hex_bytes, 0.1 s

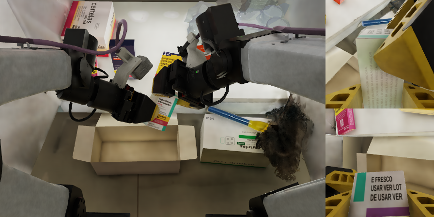R 7 460 355, -62 75 24, 78 62 6, 48. L -33 473 328, 79 61 13, 51 -52 -69, 38. Camera 711, -1 82 57, 100 1 0

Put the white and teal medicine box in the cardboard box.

800800800800800800126800800800800800800A01
